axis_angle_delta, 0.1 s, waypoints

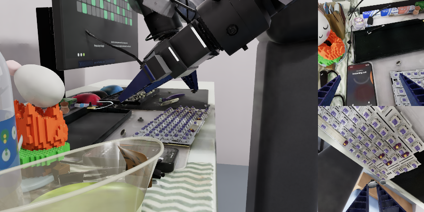R 168 -91 80, -40 6 -91, 56 -77 -30, 15. L 246 224 113, 81 -12 -57, -15 -99 -1, 103. Camera 124 675 184, 18 -96 -20, -98 -18 0

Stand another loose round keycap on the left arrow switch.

right position: -2.8 -0.2 -1.5; rotation: -0.81 -0.02 -0.58 19.9; gripper: 0.8
